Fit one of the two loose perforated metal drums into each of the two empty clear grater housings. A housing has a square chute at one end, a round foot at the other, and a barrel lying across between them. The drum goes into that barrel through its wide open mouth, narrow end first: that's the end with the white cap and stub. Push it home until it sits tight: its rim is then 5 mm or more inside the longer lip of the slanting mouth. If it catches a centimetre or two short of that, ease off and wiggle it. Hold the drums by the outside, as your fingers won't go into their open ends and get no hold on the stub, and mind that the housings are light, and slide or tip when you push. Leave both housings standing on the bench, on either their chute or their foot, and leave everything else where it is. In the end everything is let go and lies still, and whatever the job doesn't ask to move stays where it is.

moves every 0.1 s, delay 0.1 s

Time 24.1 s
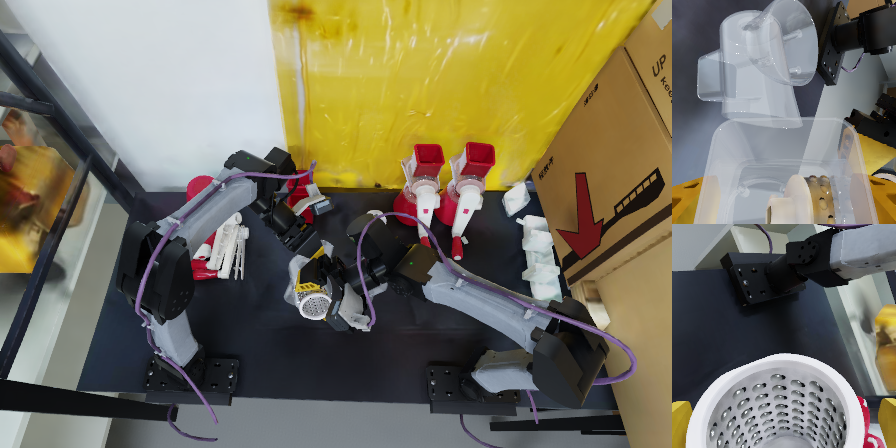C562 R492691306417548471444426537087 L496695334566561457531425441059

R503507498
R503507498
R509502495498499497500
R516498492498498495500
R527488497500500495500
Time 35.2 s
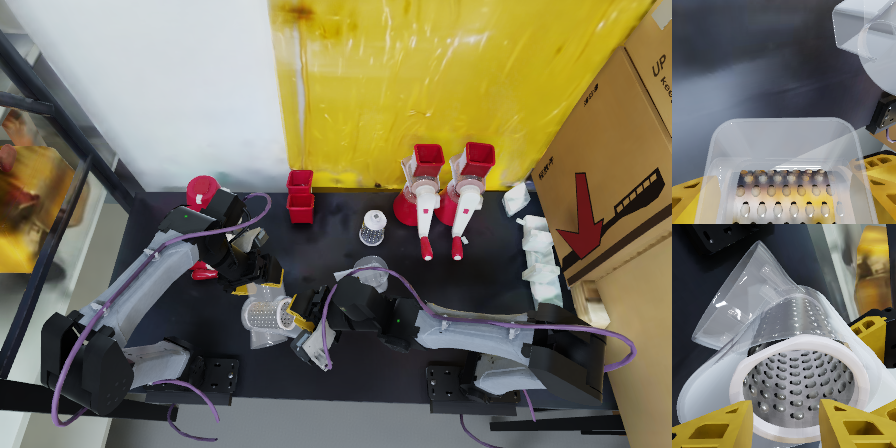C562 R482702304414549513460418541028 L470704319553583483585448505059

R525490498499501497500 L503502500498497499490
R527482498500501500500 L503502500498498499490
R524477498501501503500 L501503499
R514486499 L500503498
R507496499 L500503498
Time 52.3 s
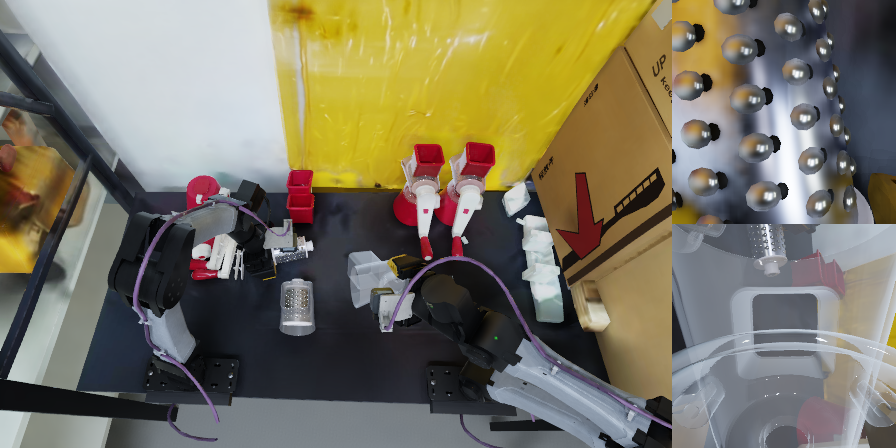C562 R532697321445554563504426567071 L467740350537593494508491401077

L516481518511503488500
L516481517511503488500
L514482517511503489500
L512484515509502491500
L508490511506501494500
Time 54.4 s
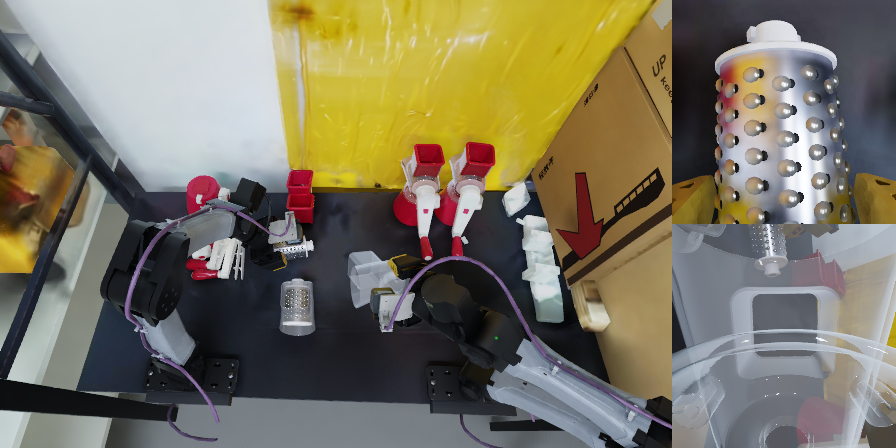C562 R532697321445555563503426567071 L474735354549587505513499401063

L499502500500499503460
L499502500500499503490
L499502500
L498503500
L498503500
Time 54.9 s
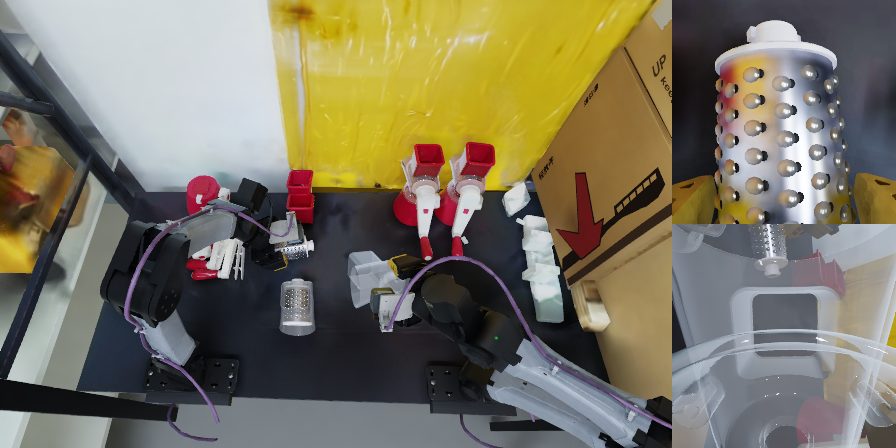C562 R532697321445555563503426567071 L474735354547588506513499401063

L498503500
L499502500
L499502500
L499502500
L499502500
hold
L499502500
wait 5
R495487506506503508490 L495494495497500501490
R489473512512505516490 L491486489495500502490
R484464514517506526490 L489471485492498500490
R483460513520508534490 L490458480489496497490
R488481512515508531490 L497443478485491491490
R492496512511508527490 L506432479482486486490
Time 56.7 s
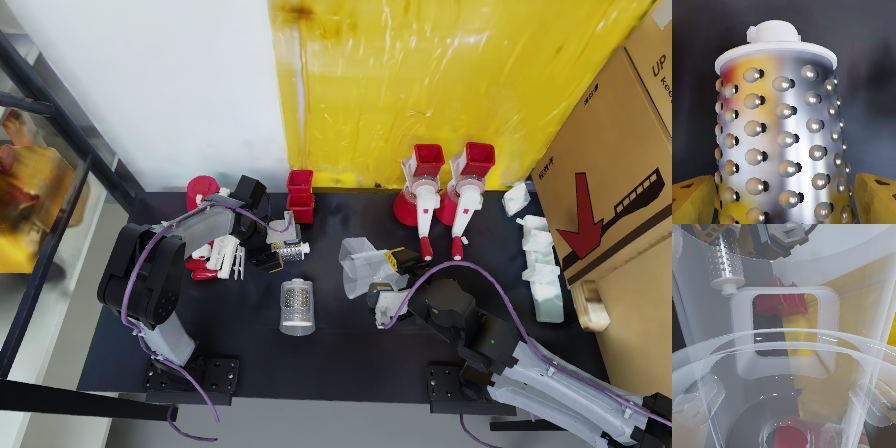C562 R527691324438532572521419555071 L470729352542591500517492402063

R499506514506508520490 L518431472474481481490
R504510513504508515490 L527433463466478478490
R504504509503506512490 L530434456459476477490
R505498506503505510490 L533432453456476477490
R503492503503503510490 L533429452454476477490
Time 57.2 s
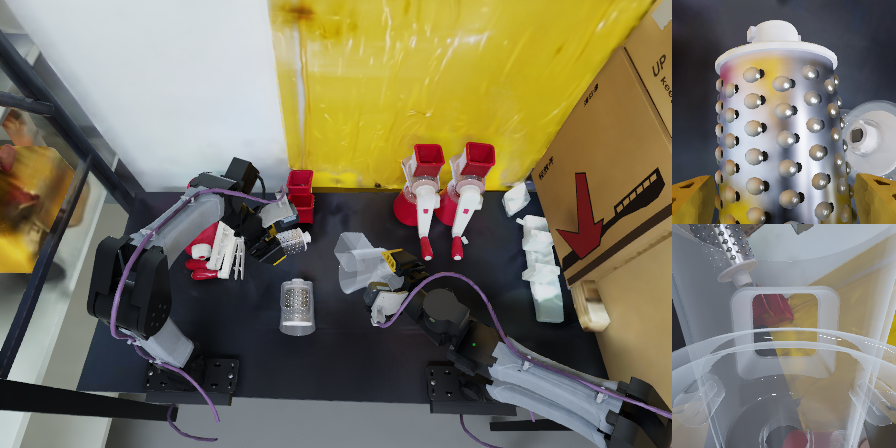C562 R526695328439522576533420550071 L475711345555582486540459418063

R504495502501503508490 L533426452453476478490
R504500501500503506490 L532424452452476479490
R504502501500503504490 L531423453451477480490
R504502501500502503490 L530423455449479482490
R503501500 L530424456448481483490
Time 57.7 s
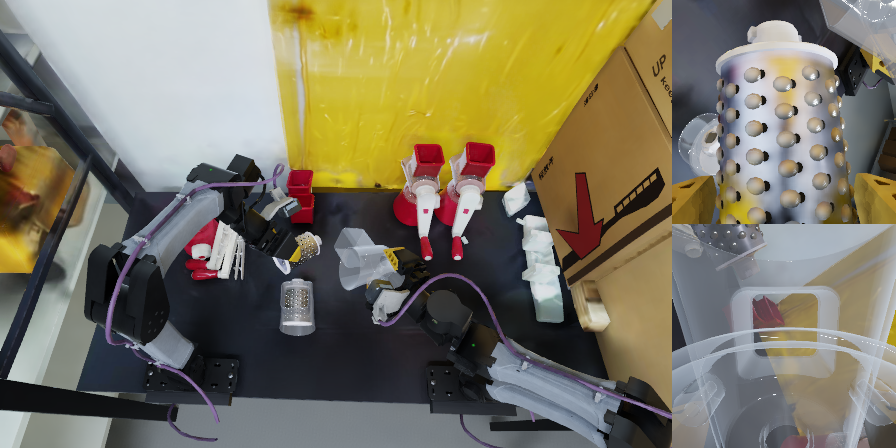C562 R526694328439518577538421549071 L484694332571563467552422464063

L530428458446484485490
L529432459446486486490
R501498500 L528440463449490489490
L527447467453493490490
L521456474463495491490
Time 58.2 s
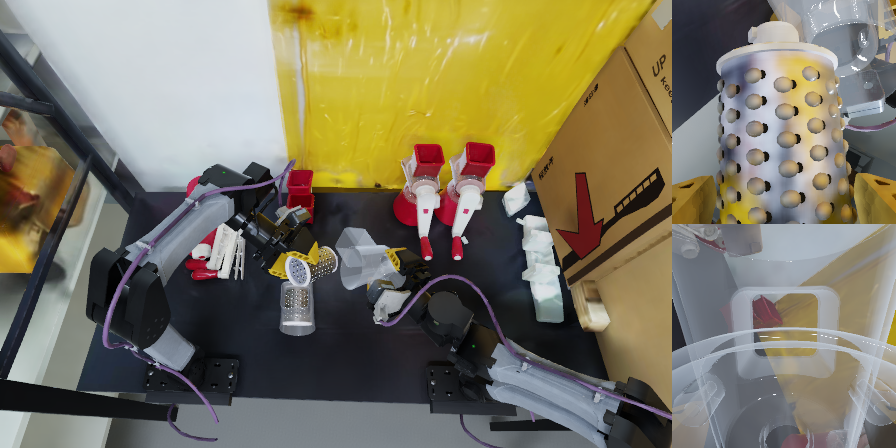C562 R527694328439517578540422548071 L494681319578538450552417518063

L515463481471496492490
L508469489480497492490
L505473493485497491490
L504475495488497491490
L504476496490497491490
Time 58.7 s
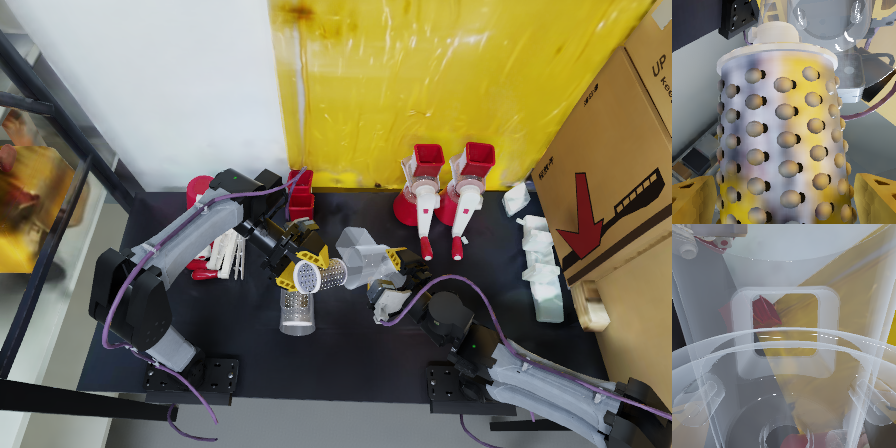C562 R527694328439517578540422548071 L497677315578530446553422533063

L504477496491498491490
L504477496492498490490
L503479496493498490490
L503481498495498491490
L502485499497499493490
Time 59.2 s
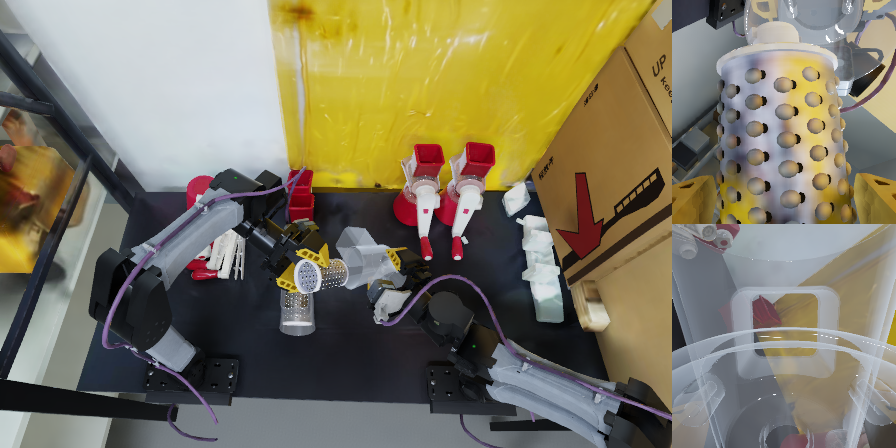C562 R527694328440517578540422548071 L498674314580524445550422538063

L502488499498499494490
L501492499500499496490
L500496500
hold
hold
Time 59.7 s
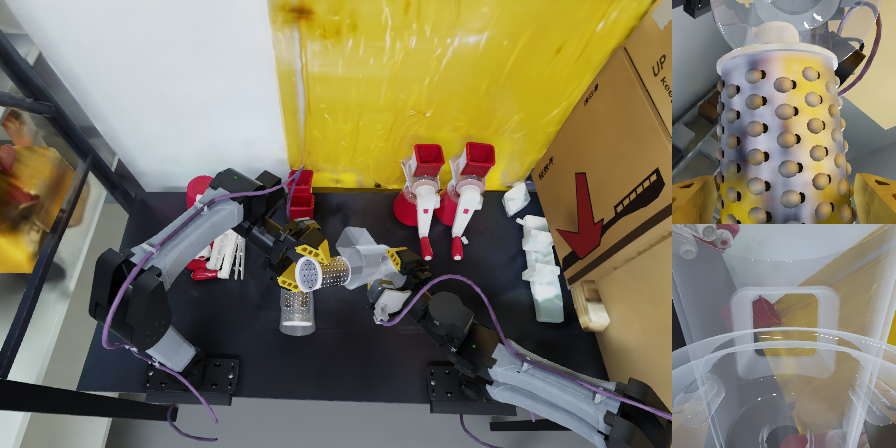C562 R527694328440517578540422548071 L498672314581519445546422542063

hold
hold
hold
L500503501
L500503501
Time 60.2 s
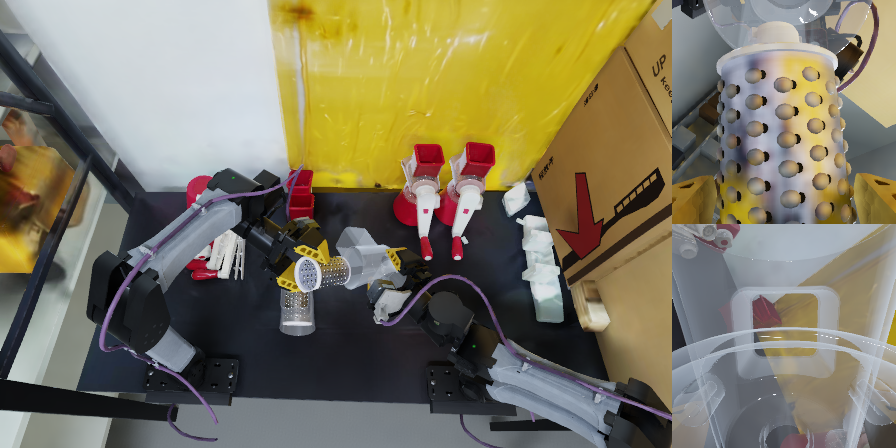C562 R527694328440517578540422548071 L498671314582519446545420540063

L500503501
L500503500
L500503500
L500503499
L499502499
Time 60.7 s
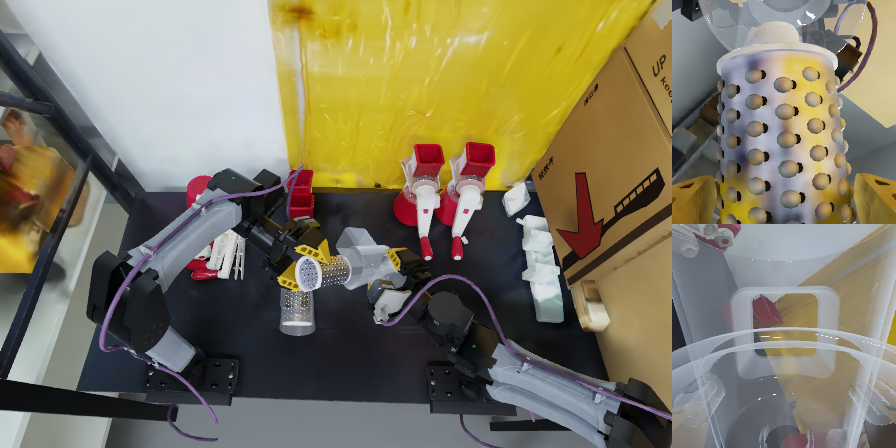C562 R527694328440517578540422548071 L498671314582519446545420540063

hold
hold
hold
L507504505505500498490
L514507511509500495490
L519510512509500494490
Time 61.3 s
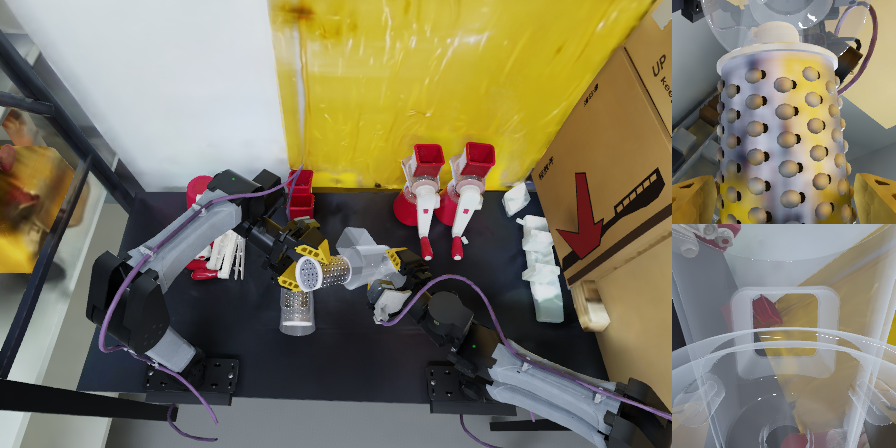C562 R527694328440517578540422548071 L499672315582519446544419538063

L522511513508500495490
L524517515505499497490
L526521517502499498490
L524523516500499499490
L522523514498499500490
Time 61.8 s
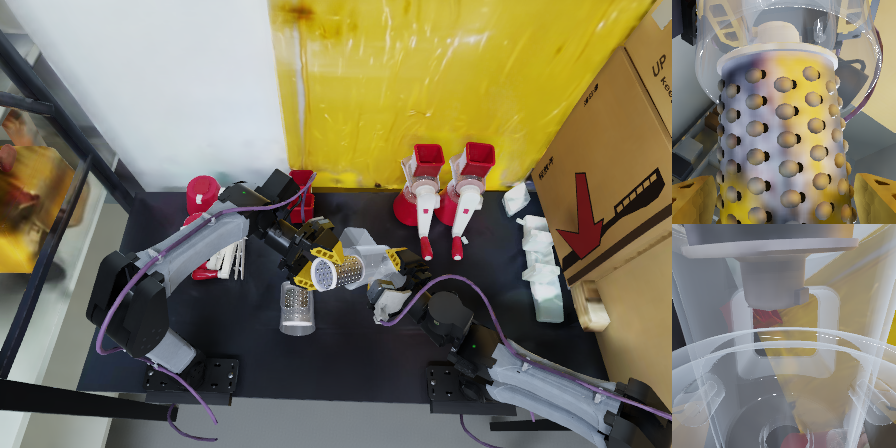C562 R527694328440518578539422548071 L506678317583519447542417536063

L518521513498500501490
R498496500 L515520511498500502490
R497492499502499504490 L512516509
R495490499502498505490 L510513508
R494489498502498505490 L509512507
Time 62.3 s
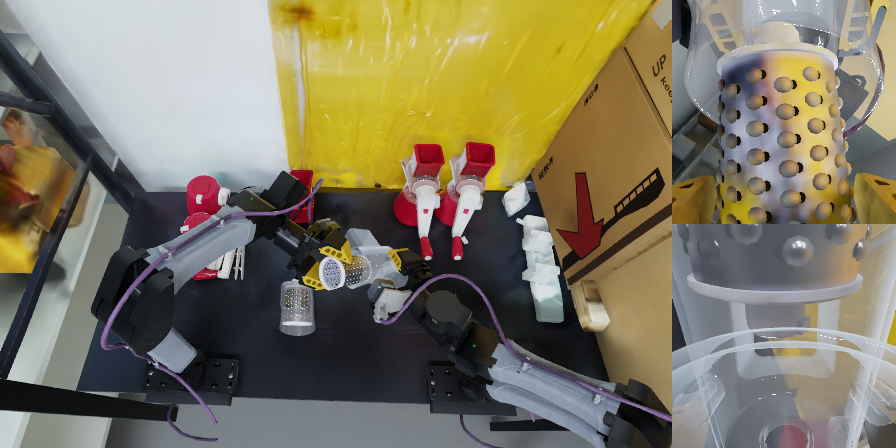C562 R529697329443522579537421549071 L509681318583518447543419540063

R494489498502498505490 L509512507
R495489499502498505490 L509512507502500500525
R495489499502498505490 L509513507503500500525
R495490499502498505490 L509513507503501500523
L505512506
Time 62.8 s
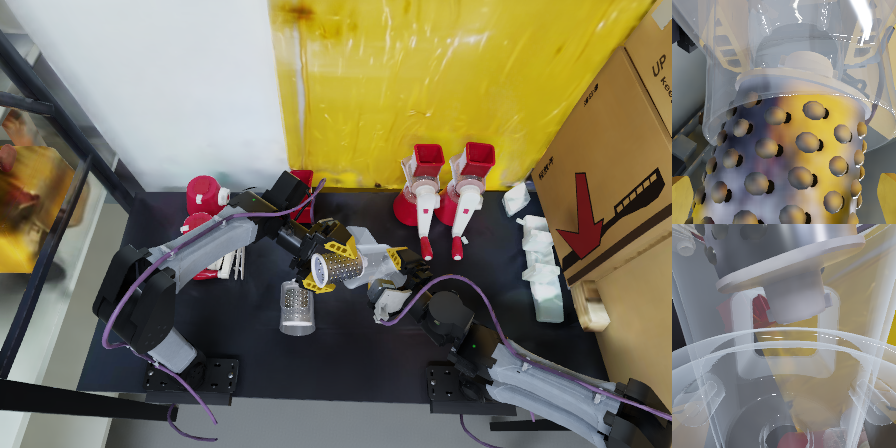C562 R527693329439515578541422547072 L511682319582517446543418539087

R502507501498501498490 L502507505
R502503500 L501503503
R501502500 L494497501500500501500
R501502500 L488492499499500502500
R501502500 L481490502498500502500
